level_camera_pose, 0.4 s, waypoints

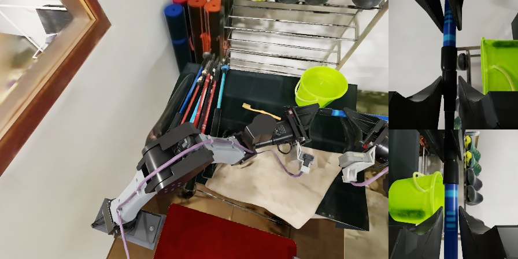R 359 490 257, -66 6 75, 3 -99 10, 19. L 285 490 281, 97 -9 21, 5 98 19, 20. Camera 644, -12 89 44, 99 13 0
R590622314434506575503401510019 L571623320597491521505598519020

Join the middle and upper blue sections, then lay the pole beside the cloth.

R590622314433505574503401510000 L571622321597490522506598519000
